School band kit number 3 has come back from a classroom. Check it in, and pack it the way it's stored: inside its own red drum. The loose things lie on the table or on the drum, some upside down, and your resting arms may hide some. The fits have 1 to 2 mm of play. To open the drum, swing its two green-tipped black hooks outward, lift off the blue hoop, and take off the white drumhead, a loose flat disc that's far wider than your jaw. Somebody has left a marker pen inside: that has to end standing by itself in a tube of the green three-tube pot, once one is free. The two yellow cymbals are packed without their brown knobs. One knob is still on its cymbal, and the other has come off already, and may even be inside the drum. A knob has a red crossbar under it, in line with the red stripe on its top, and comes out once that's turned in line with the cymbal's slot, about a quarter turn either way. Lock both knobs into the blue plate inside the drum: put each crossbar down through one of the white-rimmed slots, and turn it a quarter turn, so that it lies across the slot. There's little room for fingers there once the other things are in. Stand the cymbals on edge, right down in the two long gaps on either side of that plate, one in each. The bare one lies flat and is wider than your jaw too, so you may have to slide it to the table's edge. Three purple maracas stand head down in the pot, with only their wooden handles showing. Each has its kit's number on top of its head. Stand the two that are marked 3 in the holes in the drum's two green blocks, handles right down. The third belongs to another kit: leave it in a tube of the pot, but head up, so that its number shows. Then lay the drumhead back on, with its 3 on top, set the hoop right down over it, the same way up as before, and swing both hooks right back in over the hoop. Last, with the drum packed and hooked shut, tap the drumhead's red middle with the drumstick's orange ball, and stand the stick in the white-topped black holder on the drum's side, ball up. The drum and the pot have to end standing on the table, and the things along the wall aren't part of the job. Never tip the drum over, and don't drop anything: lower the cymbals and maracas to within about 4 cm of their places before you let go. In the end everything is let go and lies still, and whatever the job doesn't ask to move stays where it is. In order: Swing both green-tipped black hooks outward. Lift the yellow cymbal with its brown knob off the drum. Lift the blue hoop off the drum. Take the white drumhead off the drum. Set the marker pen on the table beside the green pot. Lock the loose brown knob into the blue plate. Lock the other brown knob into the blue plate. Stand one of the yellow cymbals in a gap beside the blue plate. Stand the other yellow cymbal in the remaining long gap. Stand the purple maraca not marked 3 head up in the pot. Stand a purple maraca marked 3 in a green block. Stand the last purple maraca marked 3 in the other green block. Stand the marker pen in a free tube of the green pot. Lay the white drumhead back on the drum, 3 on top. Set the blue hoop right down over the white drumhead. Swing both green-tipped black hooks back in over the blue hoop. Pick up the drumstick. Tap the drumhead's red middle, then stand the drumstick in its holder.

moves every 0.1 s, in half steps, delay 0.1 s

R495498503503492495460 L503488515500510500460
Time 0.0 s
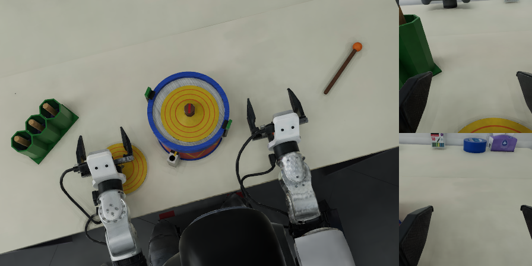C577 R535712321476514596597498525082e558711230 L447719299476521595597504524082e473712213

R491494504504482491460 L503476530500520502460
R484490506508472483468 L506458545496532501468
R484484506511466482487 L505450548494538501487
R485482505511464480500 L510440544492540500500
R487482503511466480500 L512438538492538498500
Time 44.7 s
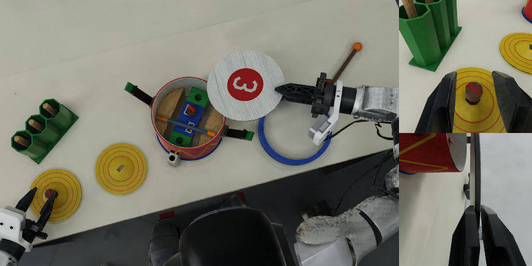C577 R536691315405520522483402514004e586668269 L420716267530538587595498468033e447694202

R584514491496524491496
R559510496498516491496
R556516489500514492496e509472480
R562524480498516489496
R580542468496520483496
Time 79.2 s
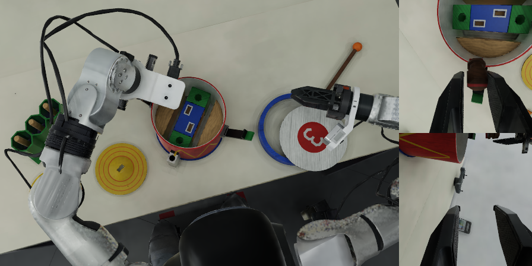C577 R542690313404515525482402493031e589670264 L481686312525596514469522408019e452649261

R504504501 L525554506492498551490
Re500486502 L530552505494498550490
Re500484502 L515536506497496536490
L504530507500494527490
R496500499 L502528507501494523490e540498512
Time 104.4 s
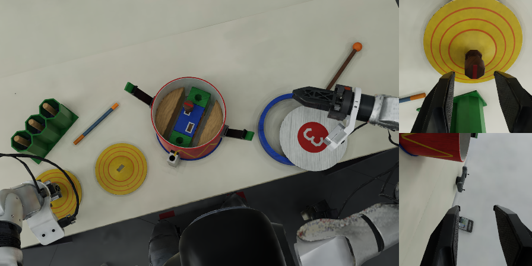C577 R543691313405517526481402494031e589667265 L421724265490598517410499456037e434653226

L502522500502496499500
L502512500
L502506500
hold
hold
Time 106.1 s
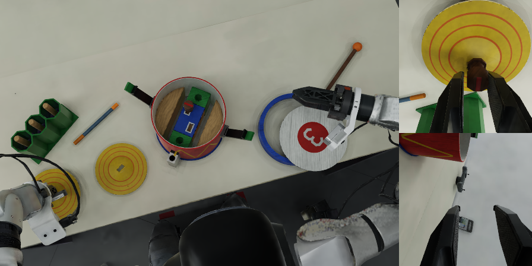C577 R543691313405517526481402494031e589667265 L422722265491598517411500454019e434653226

L498474501
L497484503
L497492505
L496494507
L496494507
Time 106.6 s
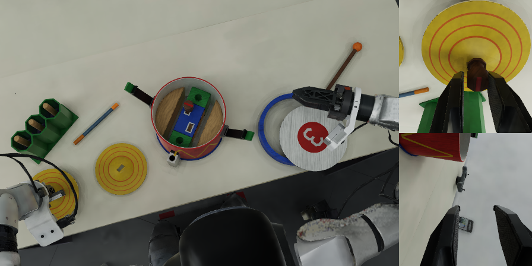C577 R543691313405517526481402494031e589667265 L422719264491598516411500454019e434652225

L496494507
L497496505
L497498503
hold
hold
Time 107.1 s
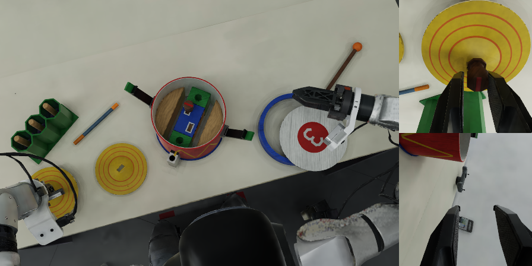C577 R543691313405517526481402494031e589667265 L422718265491598517411500454019e434652225

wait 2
R472494504507494498505 L515500522505498505490
R445488507513488497505 L530498544512494511490
R422482508521482499500 L551490564518492512490
R418486509521480497500 L556482567520492513490
R428490507519482496500 L551480562518492512490
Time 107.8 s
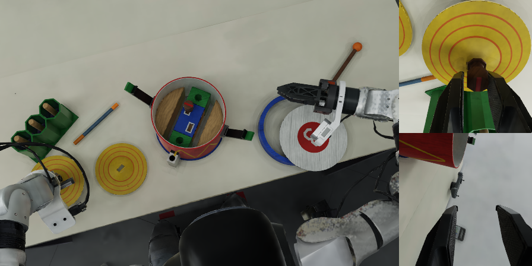C577 R533689314403516520481403484035e587669268 L426718272483596523413496451019e434652226

R429496506520482494500 L548470557518490511490
R427500505519482496500 L549458555519488509490
R423500504519482498500 L547452554520488509490
R423502502514484501500 L548448550519488507490
R421504502512484503500 L547444546519488505490
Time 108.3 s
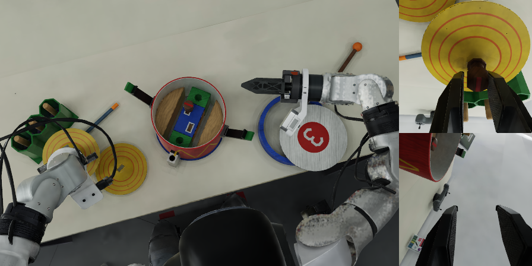C577 R517687316401514508484407468035e580674275 L436710285472590534417496444019e435651230

R418504501511484507500 L547440544518488500490
R419506501506490510500 L548440540517486498490
R419508501503494513500 L548438540515486495490
R422504500501496515500 L548440538516486494490
R428500501498498516500 L550442539516482492490
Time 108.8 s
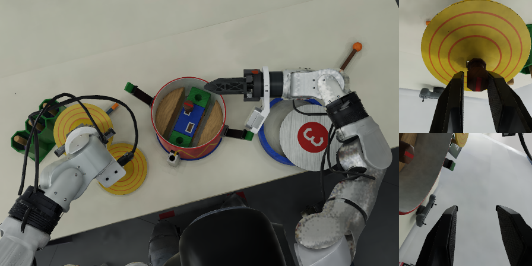C577 R499688315400506499495407463035e571679281 L445698294467585542424503436019e436649237

R436500499496500516500 L552442539515480489490
R443500499495500513500 L552446539513480487490e516494543
R463496499500500508500 L552450541512478482490e522494546
R479498501 L557452545515476479490
R486496499 L550458539512478482490
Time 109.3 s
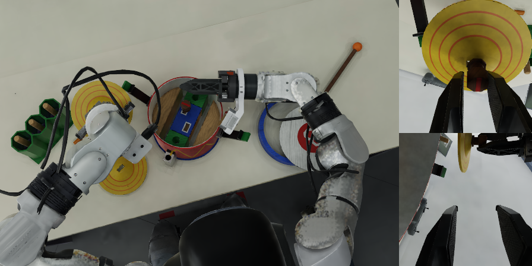C577 R489688315400497499503406466035e564684283 L457688303468584544434514426019e440647246

R488496497 L547466534511480482490
R488498497 L540474530508482483490
R488496497 L538478530508484483490
R486496497 L531480526507486487490
R488496497 L521482517506490491490e520480511
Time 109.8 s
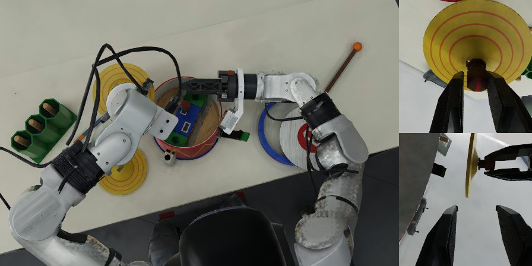C577 R489688315400497499503406466035e564684283 L467684309472586544447524419019e446645254

R488496497 L517486514504492493490e519478507
R486496497 L514492512503492495490
R486496497 L514500512501494494490
R488496497 L513492513503494495490
R488496497 L515490514504494493490
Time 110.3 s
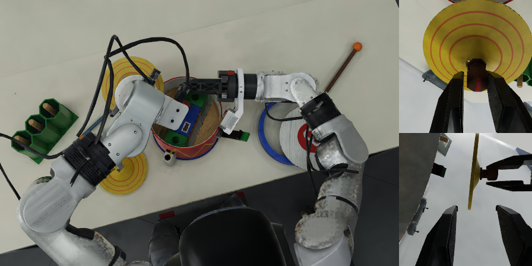C577 R489688315400497499503406466035e564684283 L470683312474587543454528416019e450643257

R488496497 L517490514504494493490
R488496497 L512488511505496495490
R486496497 L508490508e510486500
R488498497 L502490507e507486498
R488498497 L501494504
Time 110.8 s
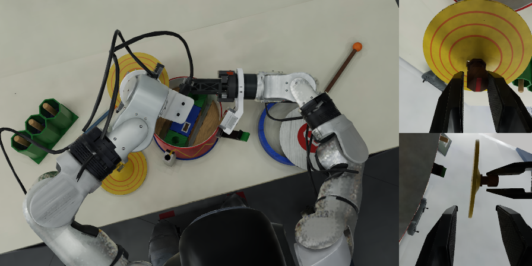C577 R489688315400497499503406466035e564684283 L473682314476587543457530415019e451643258

R488496497 L499496504
R488498497 L501494504
R488496497 L501494502
R488496497 L501496502
R488496497
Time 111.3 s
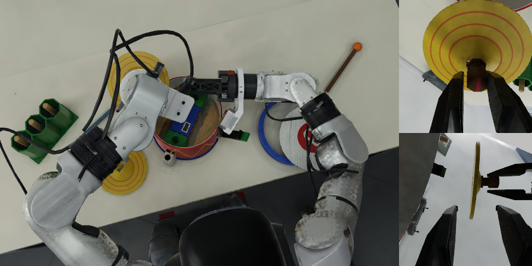C577 R489688315400497499503406466035e564684283 L473681314476587543458531415019e452642258

R488498497
R488496497
R488496497
R488496497
R488498497
R476496498497500505500
R465496502491500510500
R460494505491500510500
R461494501494498509500
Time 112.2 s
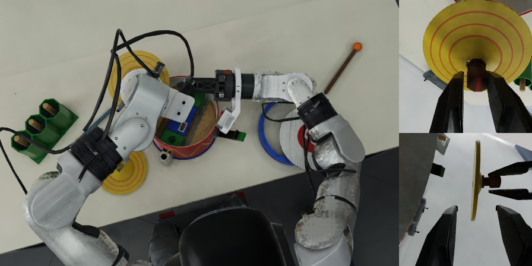C577 R487688316400494500506405469035e562685284 L473681314476587544457531415019e452642258

R467494498497498505500
R469492499497498505500
R476492496
R476492496
R474490496
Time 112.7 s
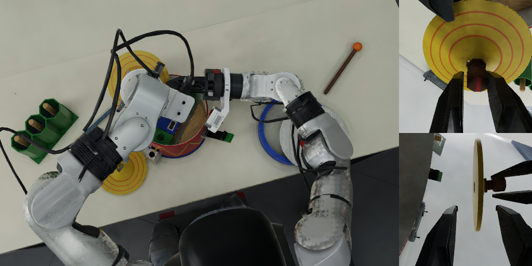C577 R482689316400491500508404473035e558685285 L473681314476587544457531415019e452642258

R470490495
R476490496
R482490496
R485490494
R487490495
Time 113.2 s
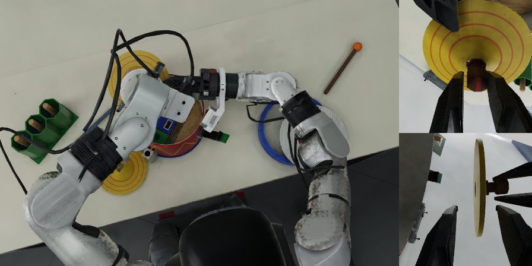C577 R480689316400491500508404474035e556685285 L473681314476587544457531415019e452642258

R487490495
R487490495503498503464
R487492495503498503464
R491500496502500499478
R497516495499500496494
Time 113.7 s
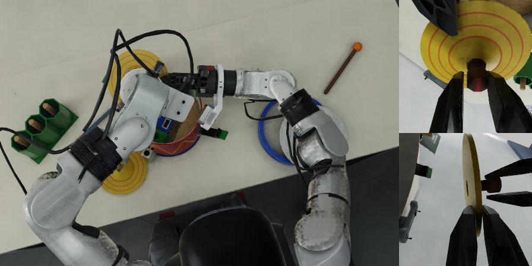C577 R479685317401488500511405471006e556685286 L473680314476586545458532415019e452641258

R499516494497498495494 L500506498
R499516494497498497495 L500506498
R499518494 L500506498
R499516494 L500506498
R499516494 L500506498
R499516494 L500504500
R499516494 L500504500
R499516494 L500504500
R499516494 L500504500
R499516494 L500504500
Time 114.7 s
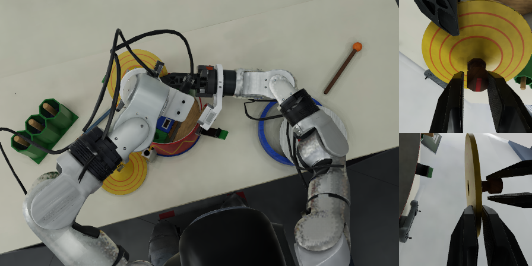C577 R479685317401489500510405470006e556684286 L473680314476586545457532415019e452641258

R499516494 L500504500
R499516494 L500504500
R499516494 L500504500
R499516494 L500504500
R499516494 L500504500
R497510495 L500500500
R495504495 L500494500
R495496497 L502488500
R495488497 L504480501
R501484502 L510478509
R506478508 L515478516
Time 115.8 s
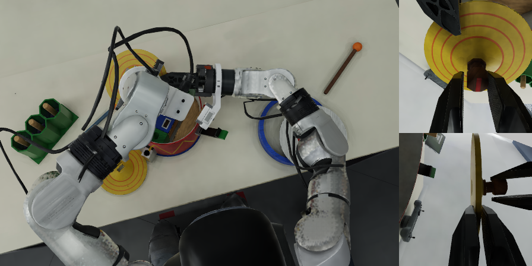C577 R478685317400492501507404471004e555684286 L472680314475587543457530415019e453641258

R513478513 L520476521
R517480514 L524480520e529482509
R516484512 L522484518e527482507
R512488509 L517490514
R511492507 L516492512
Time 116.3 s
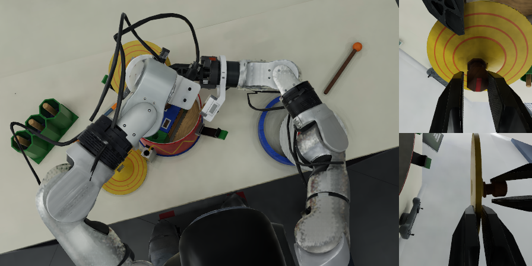C577 R481683321400491501508404472004e554681288 L475677318475586544459531414019e457639261

R512490509 L518490512
R512488509 L518488512
R509490506 L516488510
R506492499 L511490505
R503492497 L508492500
